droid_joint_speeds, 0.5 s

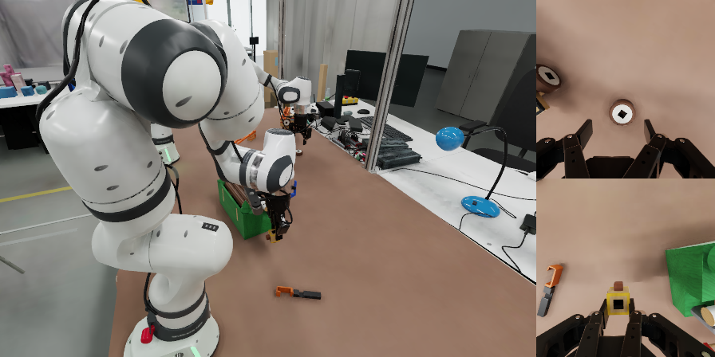R joints 63 -16 -36 -163 -18 148 -135, 310 -347 103, 0 0 -100, 3 100 0, 32. L joints -21 51 6 -69 -5 120 -40, 726 316 75, 0 0 -100, 43 -90 0, 76. Camera 53 -936 716, 30 79 -53, 93 -36 0

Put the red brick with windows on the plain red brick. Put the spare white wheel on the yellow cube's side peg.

[0.00, 0.00, 0.00, 0.00, 0.00, 0.00, 0.00, 1.00, 0.00, 0.10, -0.01, 0.01, 0.00, 0.09, -0.01, 0.13]
